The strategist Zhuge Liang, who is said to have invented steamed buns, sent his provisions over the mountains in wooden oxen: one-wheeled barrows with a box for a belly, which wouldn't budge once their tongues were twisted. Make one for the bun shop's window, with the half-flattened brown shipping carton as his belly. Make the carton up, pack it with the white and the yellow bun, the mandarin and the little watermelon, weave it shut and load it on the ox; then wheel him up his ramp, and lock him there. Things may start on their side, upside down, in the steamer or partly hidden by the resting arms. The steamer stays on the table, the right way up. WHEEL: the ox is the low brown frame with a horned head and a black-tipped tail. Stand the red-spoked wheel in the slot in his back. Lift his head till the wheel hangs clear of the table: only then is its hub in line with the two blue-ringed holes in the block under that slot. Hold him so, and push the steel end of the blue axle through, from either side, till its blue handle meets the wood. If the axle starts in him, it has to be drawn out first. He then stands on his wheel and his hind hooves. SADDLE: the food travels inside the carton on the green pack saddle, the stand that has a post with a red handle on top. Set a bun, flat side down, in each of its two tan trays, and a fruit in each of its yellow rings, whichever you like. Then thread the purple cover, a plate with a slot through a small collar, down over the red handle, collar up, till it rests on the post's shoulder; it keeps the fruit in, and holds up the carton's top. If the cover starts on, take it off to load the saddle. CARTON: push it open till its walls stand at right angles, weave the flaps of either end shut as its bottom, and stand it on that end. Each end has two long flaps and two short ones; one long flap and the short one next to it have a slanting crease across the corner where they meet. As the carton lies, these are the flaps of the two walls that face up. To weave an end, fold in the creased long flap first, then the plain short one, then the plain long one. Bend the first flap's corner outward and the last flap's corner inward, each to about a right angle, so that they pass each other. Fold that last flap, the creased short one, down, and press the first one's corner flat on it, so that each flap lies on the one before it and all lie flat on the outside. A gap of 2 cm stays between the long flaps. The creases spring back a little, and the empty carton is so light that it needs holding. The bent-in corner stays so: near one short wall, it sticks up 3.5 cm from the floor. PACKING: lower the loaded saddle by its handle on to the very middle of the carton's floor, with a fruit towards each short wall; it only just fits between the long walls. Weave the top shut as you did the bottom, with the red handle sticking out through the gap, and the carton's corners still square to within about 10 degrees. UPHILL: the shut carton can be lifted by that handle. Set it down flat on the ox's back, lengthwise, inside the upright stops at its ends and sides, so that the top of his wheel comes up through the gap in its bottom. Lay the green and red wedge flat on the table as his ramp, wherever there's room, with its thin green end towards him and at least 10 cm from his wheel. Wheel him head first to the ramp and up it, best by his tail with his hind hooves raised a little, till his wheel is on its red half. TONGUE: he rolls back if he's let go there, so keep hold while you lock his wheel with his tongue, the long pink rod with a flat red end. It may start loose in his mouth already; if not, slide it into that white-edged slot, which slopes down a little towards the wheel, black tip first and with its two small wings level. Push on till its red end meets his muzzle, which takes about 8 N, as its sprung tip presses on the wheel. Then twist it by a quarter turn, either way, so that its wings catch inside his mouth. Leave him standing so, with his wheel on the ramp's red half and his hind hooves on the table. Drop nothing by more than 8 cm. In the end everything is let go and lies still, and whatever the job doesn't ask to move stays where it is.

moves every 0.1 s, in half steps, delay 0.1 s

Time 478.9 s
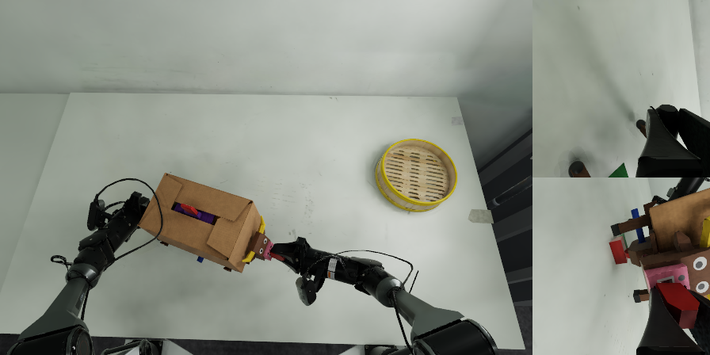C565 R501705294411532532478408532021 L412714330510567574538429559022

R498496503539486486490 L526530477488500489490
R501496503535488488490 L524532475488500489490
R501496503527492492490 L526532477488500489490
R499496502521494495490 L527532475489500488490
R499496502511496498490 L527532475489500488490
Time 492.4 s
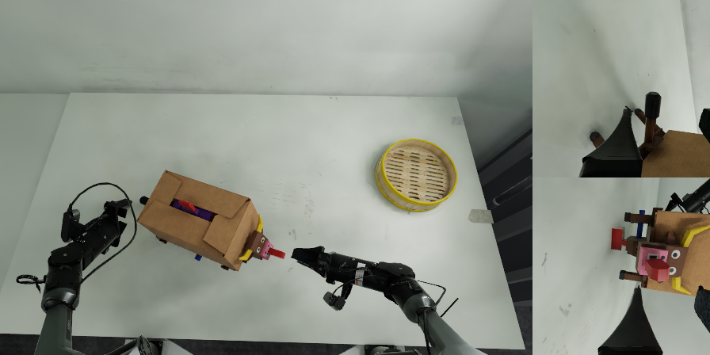C565 R515699289411532531468406505050 L405703319511567573539429559066

hold
hold
hold
hold
hold
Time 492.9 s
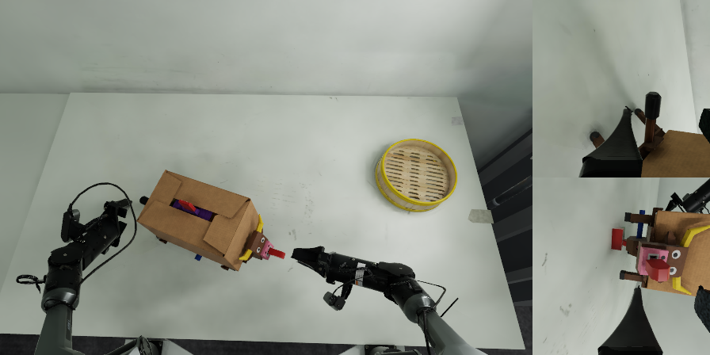C565 R515699289411532531468406505050 L405703319511567573539429559066

hold
hold
hold
hold
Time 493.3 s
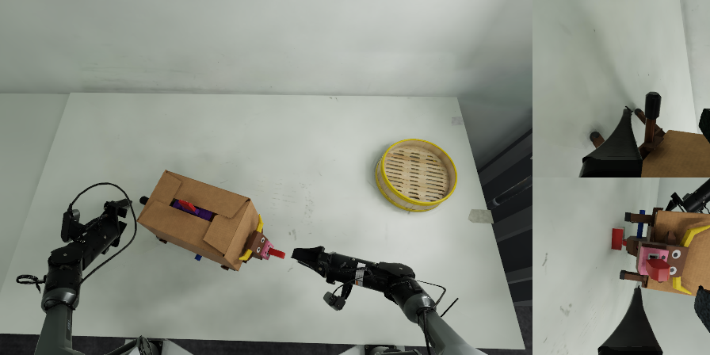C565 R515699289411532531468406505050 L405703319511567573539429559066

hold
hold
hold
hold
hold
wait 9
done
